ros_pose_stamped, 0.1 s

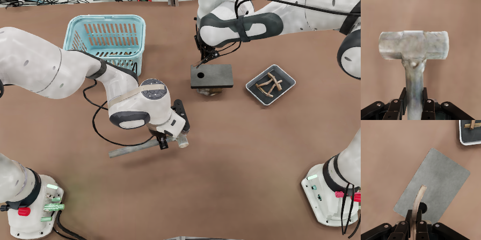R 467 -108 175, -2 2 -100, -86 -51 0, 9. L 168 73 80, -1 1 -100, -97 -23 1, 26. Camera -245 9 1071, 45 -1 -89, -4 -100 -1
right_pose: {position: {x: 0.4675, y: -0.1076, z: 0.1755}, orientation: {x: -0.869, y: 0.495, z: 0.013, w: 0.006}}
right_gripper: {position: 0.0092}
left_pose: {position: {x: 0.1676, y: 0.0726, z: 0.0795}, orientation: {x: -0.784, y: 0.620, z: 0.005, w: 0.000}}
left_gripper: {position: 0.0263}

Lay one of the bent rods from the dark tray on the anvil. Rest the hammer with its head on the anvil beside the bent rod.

right_pose: {position: {x: 0.4721, y: -0.1080, z: 0.1706}, orientation: {x: -0.862, y: 0.507, z: -0.001, w: -0.003}}
right_gripper: {position: 0.0000}
left_pose: {position: {x: 0.1674, y: 0.0725, z: 0.0796}, orientation: {x: -0.785, y: 0.620, z: 0.005, w: 0.000}}
left_gripper: {position: 0.0000}
